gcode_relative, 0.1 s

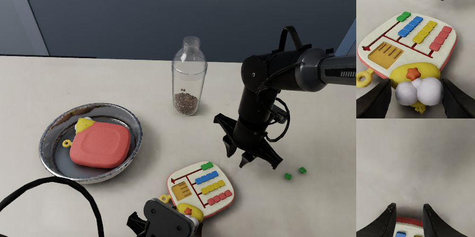R 317 -145 44, -2 2 -100, -74 -68 0, 27. L 175 -24 25, 74 -44 -51, -51 -86 1, 55. Camera 0 7 509, 68 -2 -73, 3 -100 4

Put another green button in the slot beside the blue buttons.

T1 G91 G1 X-1.9 Y-15.0 Z-0.6 A0.1 B-0.3 C2.1 S28.2
T2 G91 G1 X0.0 Y0.0 Z0.0 A0.0 B0.0 C0.0 S14.3
